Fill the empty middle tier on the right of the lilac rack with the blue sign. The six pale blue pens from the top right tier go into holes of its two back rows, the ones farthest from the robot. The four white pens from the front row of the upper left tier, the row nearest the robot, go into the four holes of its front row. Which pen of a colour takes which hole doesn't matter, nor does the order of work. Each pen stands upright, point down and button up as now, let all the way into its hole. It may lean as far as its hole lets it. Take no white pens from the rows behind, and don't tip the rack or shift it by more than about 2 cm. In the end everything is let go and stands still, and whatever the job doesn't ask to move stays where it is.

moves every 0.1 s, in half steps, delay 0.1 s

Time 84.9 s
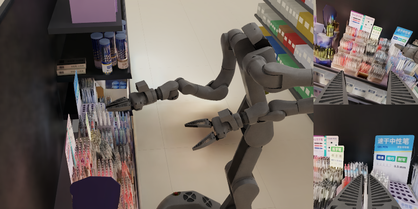C534 R436757622408504460460495592013e588779691 L531770582406532488479472594119e688706575

R488498499
R492498501498500500493e487502511
R494498503498500500493e489502513
hold
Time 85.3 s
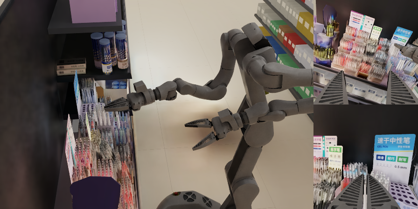C534 R434757622408503460460496592007e586778691 L531770582406532488479472594119e688706575

hold
R500488498
R500476498
R498454498
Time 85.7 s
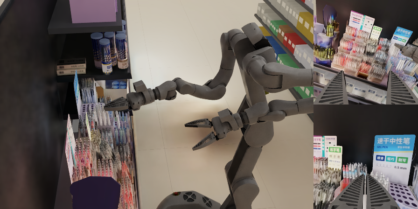C534 R434756622408503460460496592005e585778692 L531770582406532488479472594119e688706575

R498440496
R508436497
R520440500
R533450516498500504500e503506514
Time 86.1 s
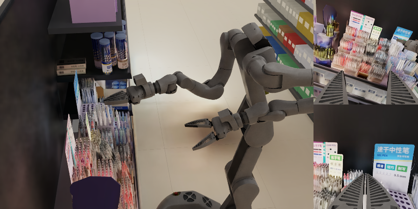C534 R435746622408504460460496592005e582777690 L531770582406532488479472594119e688706575

R541458527e511512525
R534460558
R524452581
R516444594
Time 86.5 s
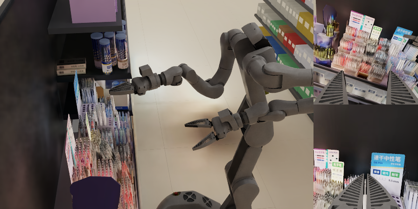C534 R441736630408501460460496592005e582778694 L531770582406532488479472594119e688706575

R520442593
R521438591
R519438590500500502500
R511462551
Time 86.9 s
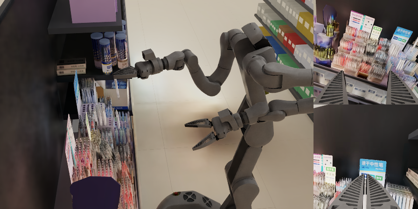C534 R445724649408502460460497592005e577778698 L531770582406532488479472594119e688706575

R504486515
R502498498
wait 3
R500502500e506504505
R492518501e515506508
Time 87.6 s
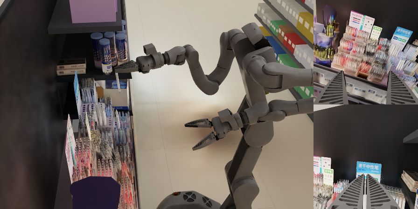C534 R446721653408501460460496592005e576778700 L531770582406532488479472594119e688706575

R480538502498500502500e531512513
R474564503e544516519
R473586505500502500500e554518524
R477600506e560516526
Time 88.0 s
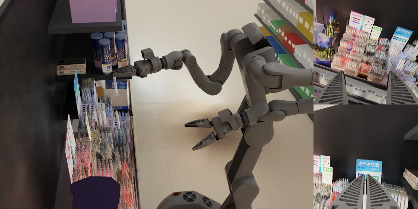C534 R442728653409499460460497591005e581780703 L531770582406532488479472594119e688706575

R483612506502502500500e564516527
R493618507e566512527
R505618509504500500500e566510527
R513612507e560506524
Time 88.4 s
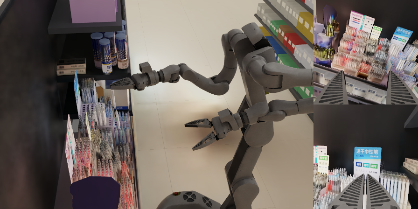C534 R439748654408498460461496592005e592783708 L531770582406532488479472594119e688706575

R517598506e552504522
R517576506502500500500e541502516
R514548503e527500511
R508524501e514500505
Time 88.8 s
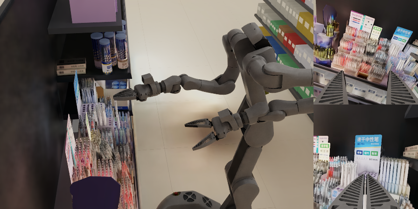C534 R441764655408498460460495592005e601783711 L531770582406532488479472594119e688706575

R504510498
R504506498
R502506498
R502504500
